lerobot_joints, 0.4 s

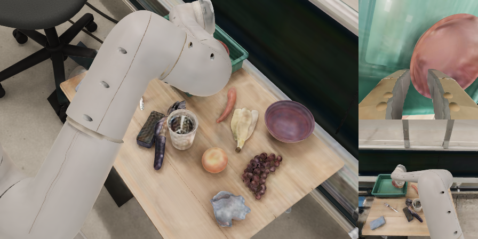R joints 18 55 37 66 -45 55 -44, 738 135 73, 31 9 -95, 91 27 32, 43. Camera 83 -506 1046, 37 43 -82, 76 -65 1
{"j1.pos": 17.5, "j2.pos": 54.8, "j3.pos": 36.9, "j4.pos": 65.8, "j5.pos": -45.3, "j6.pos": 54.7, "j7.pos": -44.3, "grip.pos": 29}

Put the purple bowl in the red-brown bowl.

{"j1.pos": 10.7, "j2.pos": 48.7, "j3.pos": 37.1, "j4.pos": 70.1, "j5.pos": -43.5, "j6.pos": 55.7, "j7.pos": -41.9, "grip.pos": 34}
